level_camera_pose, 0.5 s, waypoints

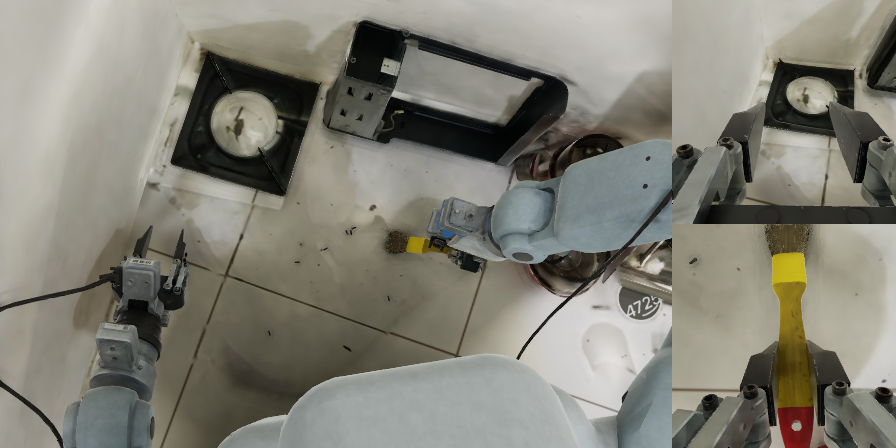R 186 1369 222, -20 98 4, 26 1 96, 18. L -233 1166 210, 9 50 86, 99 0 -10, 42. Camera 1459, 0 98 19, 100 0 0
R547842305480598504526501596018 L442792302509550586599500490042

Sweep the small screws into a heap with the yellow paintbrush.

R535842314479598501507500600000
